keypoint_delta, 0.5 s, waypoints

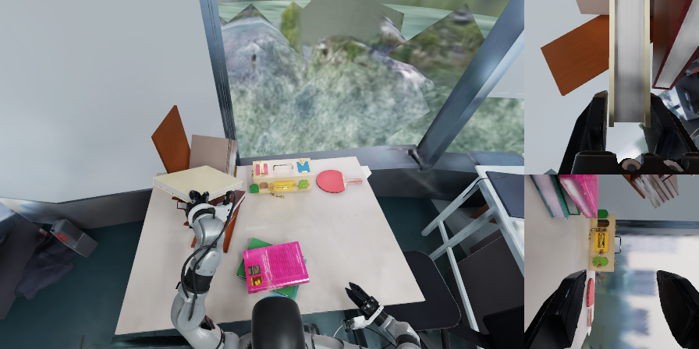R 282 906 239, -63 1 77, -1 -100 1, 58. L -207 539 379, -48 34 81, -25 83 -50, 24. Camera 1044, -2 76 65, 100 3 0

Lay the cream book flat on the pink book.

R500500500500505500500496500 L602536483606453558593488523
